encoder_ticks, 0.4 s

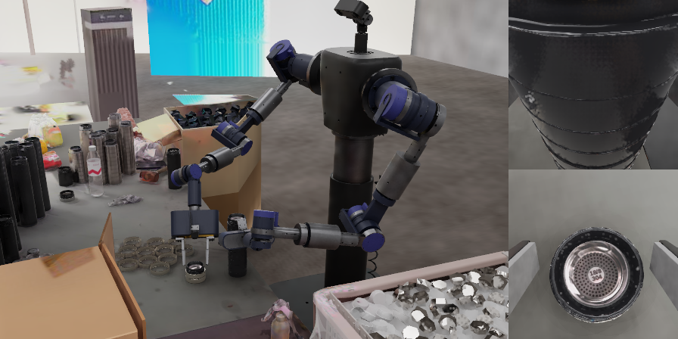R joints 144 -92 -120 -38 51 60 -48, 570 97 66, 17 60 -79, 97 -26 0, 67. L joints 66 99 -103 -81 -58 94 79, 430 110 145, -8 -93 -36, -100 8 0, 87. Camera 939 1675 974, -32 -88 -34, -94 34 0
3690,1000,683,1611,2632,2727,1507,67,2800,3178,880,1129,1392,3119,2942,87

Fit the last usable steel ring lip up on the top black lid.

3697,1007,684,1574,2623,2758,1537,46,2800,3178,880,1129,1392,3119,2942,87
